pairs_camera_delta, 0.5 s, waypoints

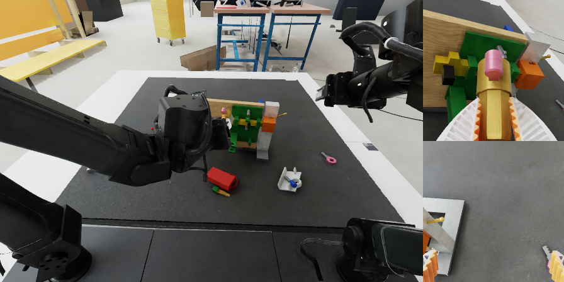R 308 -106 468, 4 -2 100, 100 7 -4, 72. L 29 -45 468, 49 -40 78, 84 -3 -54, 18. Camera 487, 0 -76 -65

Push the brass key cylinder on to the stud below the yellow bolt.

R: position x=+5 y=-2 z=-4 rotation rx=+1.0 ry=+1.8 rz=+0.2 grip=+1 | L: position x=+37 y=+47 z=+66 rotation rx=-5.3 ry=-37.4 rz=+24.6 grip=-15
